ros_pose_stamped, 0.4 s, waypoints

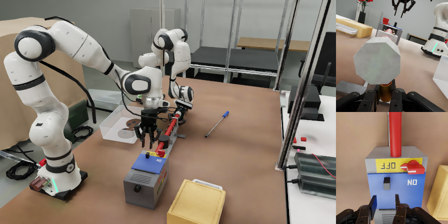R 347 -343 217, 1 -26 -97, 100 6 0, 38. L 313 122 57, 0 -99 -17, -95 -6 31, 21. Camera 767 -1175 890, -31 83 -47, 94 35 0
right_pose: {position: {x: 0.3475, y: -0.3429, z: 0.2170}, orientation: {x: 0.678, y: 0.723, z: -0.091, w: 0.095}}
right_gripper: {position: 0.0376}
left_pose: {position: {x: 0.3133, y: 0.1217, z: 0.0574}, orientation: {x: 0.620, y: -0.447, z: 0.378, w: 0.522}}
left_gripper: {position: 0.0213}

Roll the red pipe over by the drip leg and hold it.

right_pose: {position: {x: 0.3475, y: -0.3428, z: 0.2170}, orientation: {x: 0.678, y: 0.723, z: -0.091, w: 0.095}}
right_gripper: {position: 0.0379}
left_pose: {position: {x: 0.2974, y: 0.1220, z: 0.0652}, orientation: {x: 0.662, y: -0.366, z: 0.292, w: 0.585}}
left_gripper: {position: 0.0003}
